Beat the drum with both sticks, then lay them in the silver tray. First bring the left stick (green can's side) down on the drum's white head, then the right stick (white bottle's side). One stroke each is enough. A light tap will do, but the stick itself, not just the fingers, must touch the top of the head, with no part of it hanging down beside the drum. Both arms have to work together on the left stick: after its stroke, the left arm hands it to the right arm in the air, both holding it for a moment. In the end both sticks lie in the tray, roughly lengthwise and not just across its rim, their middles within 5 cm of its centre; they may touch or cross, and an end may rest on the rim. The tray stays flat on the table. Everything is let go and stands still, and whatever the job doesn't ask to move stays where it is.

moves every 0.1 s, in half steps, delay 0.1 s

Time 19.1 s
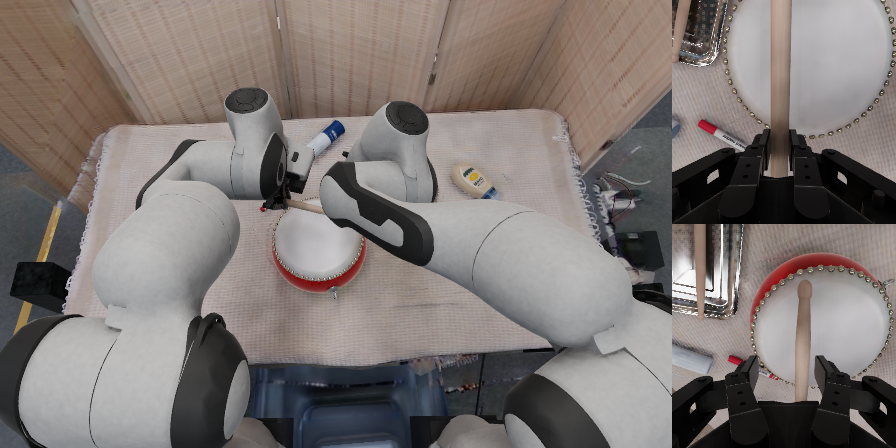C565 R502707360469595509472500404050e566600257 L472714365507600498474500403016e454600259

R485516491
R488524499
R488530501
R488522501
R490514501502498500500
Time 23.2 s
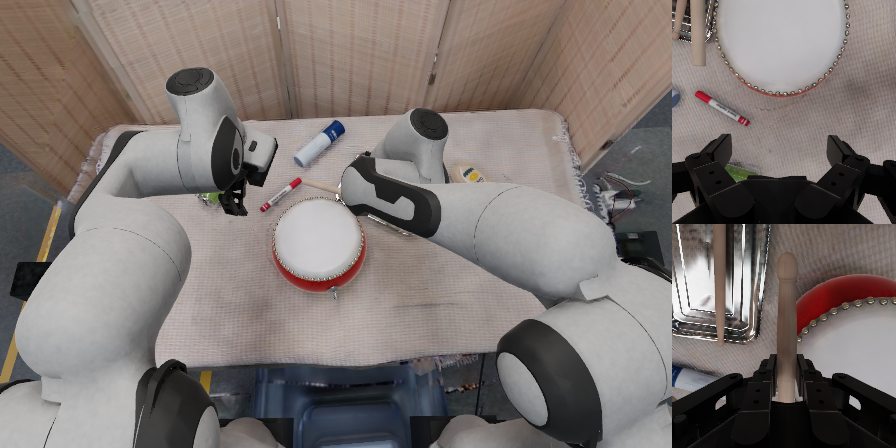C565 R518720373470595511465500406016e568604269 L456697359507600498474500403085e449597246

R534516529500502500490 L498502498
R539520532500504500490
R560528546500506498490
R539520532 L498502496
R526520526500504498490 L498502496
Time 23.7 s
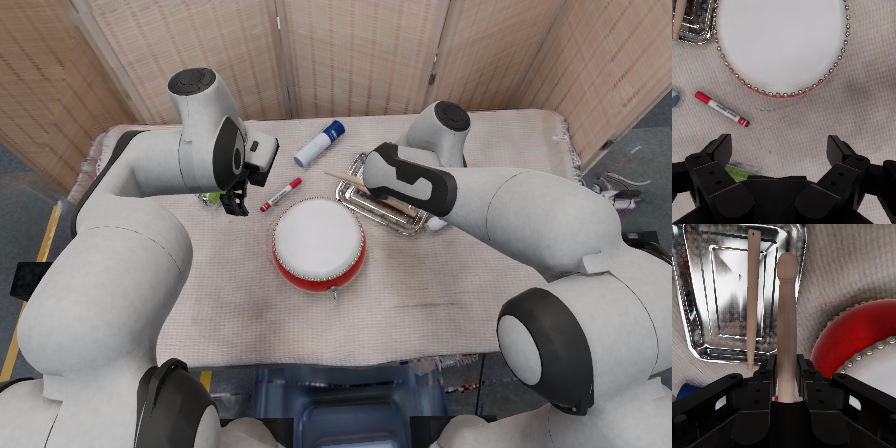C565 R530725381472595512461500408016e571607276 L456697360507600498474500403085e449597247

R534524529500506498490
R557540541498506498490
R539530532
R526528526500502500490
R526532524500504498490
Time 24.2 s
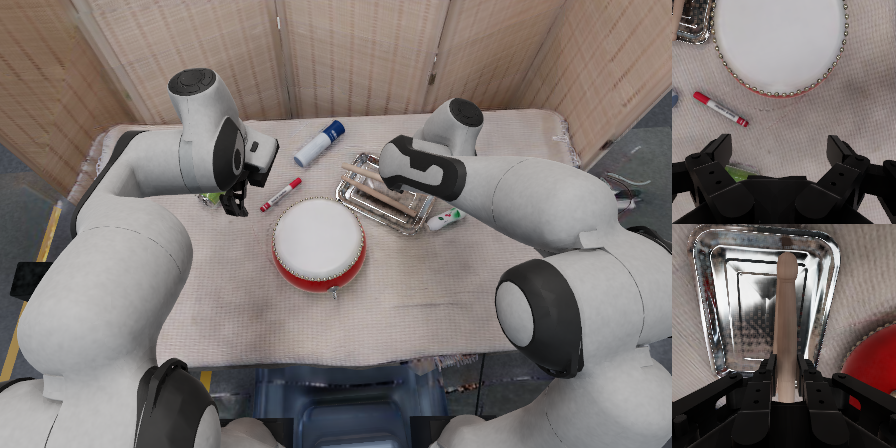C565 R539732388473596512457499410016e574612284 L456698359507600498474500404085e449597247

R547552534500508498490
R534540527
R520538520500502498490
R515542515500502498490
R524560520500504498490
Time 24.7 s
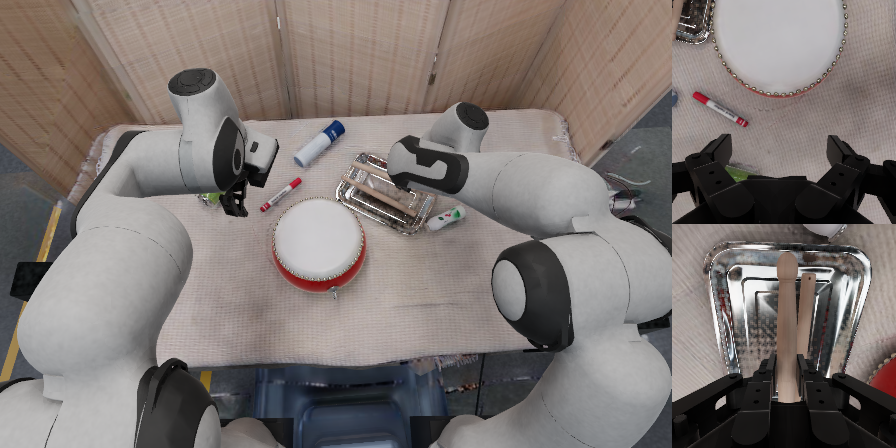C565 R545742393475596513454499411016e575616289 L456698359507600498473500404085e449597247

R522550518
R511532513500502500490
R503524506
R504532504
R504530504500502498490
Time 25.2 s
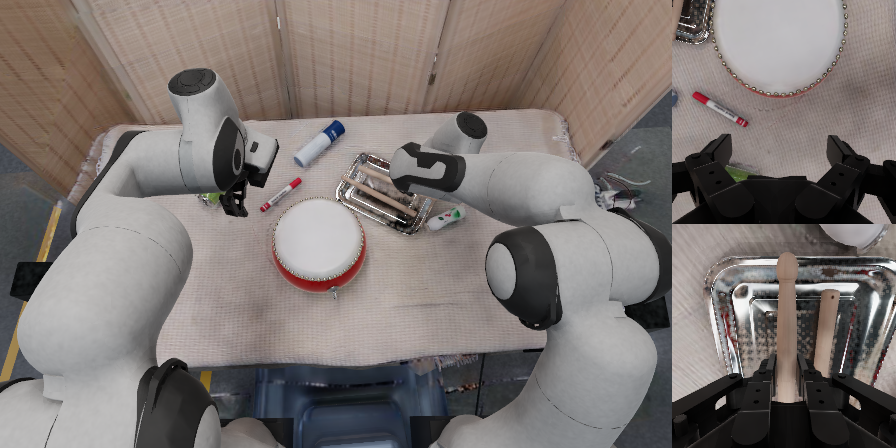C565 R549752395475596513452499412016e576622295 L456698359507600498473500404085e449597247

R501520506
R502514504
R502516504
R504518504
R504518504
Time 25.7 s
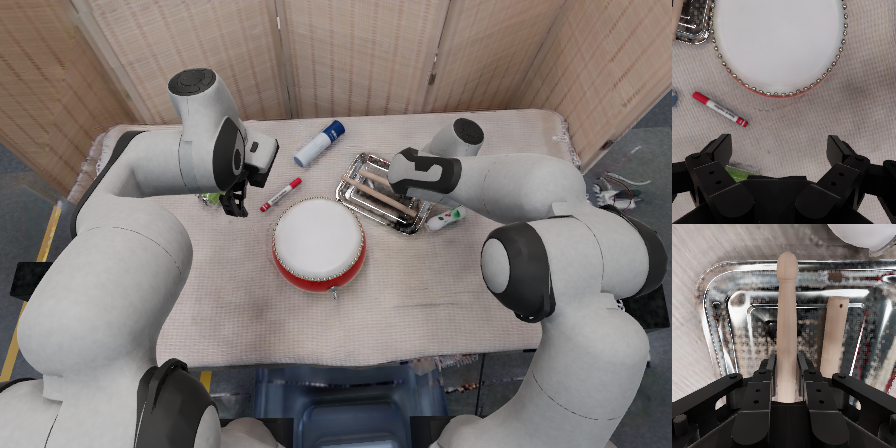C565 R549756395476596513451499413016e576624297 L456698359507600498473500404085e449597247

R504512504
R502506504
hold
hold
hold
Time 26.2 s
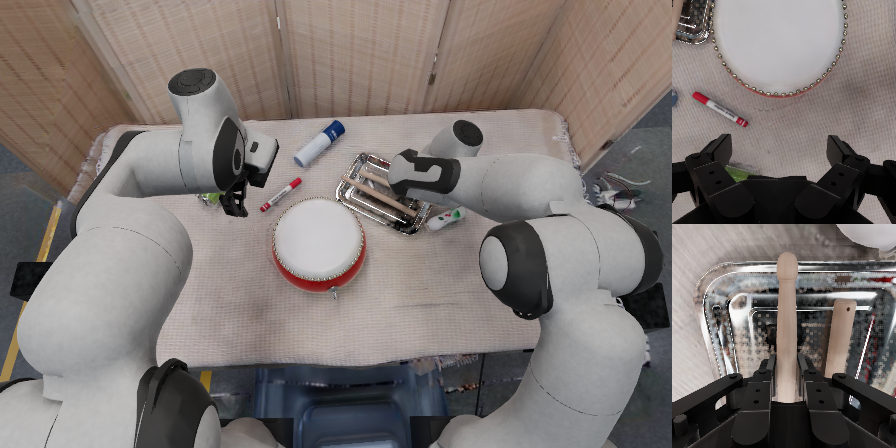C565 R549758396476596513451500413016e576626298 L456698359507600498473500404085e449597247

hold
hold
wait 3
R500500500500502500528
R500500500500502500528
R500482500500500500527
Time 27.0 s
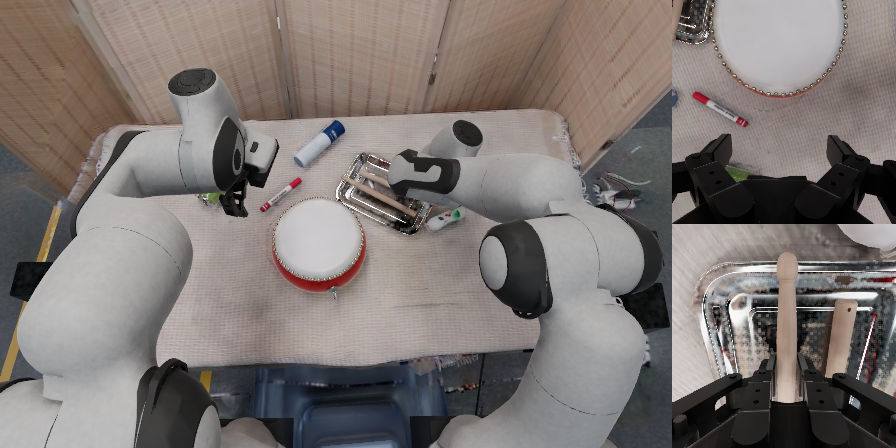C565 R549758396476596513451500413029e576624297 L456698359507600498473500404085e449597247

R500466498500500500519
R500436498500500500511
R501420494
R501410494
R501408494
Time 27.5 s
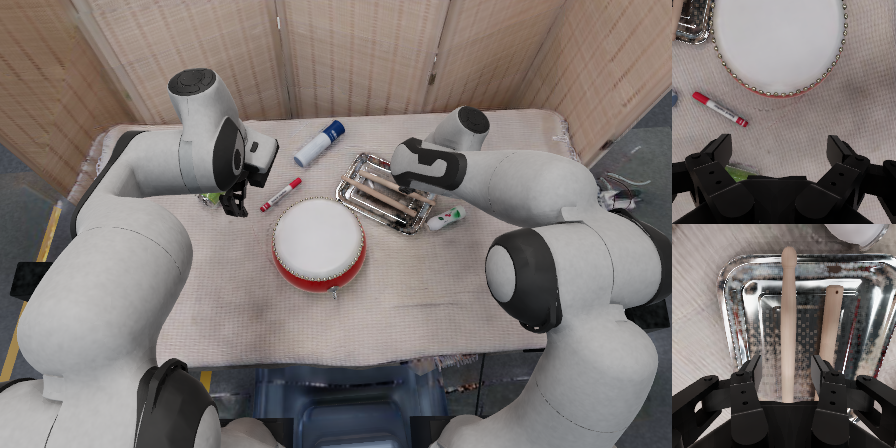C565 R549742397476596514451500413044e575619292 L456698359507600498473500404085e449597247

R500418496
R500424496
R500460496
R502488496
R500510496
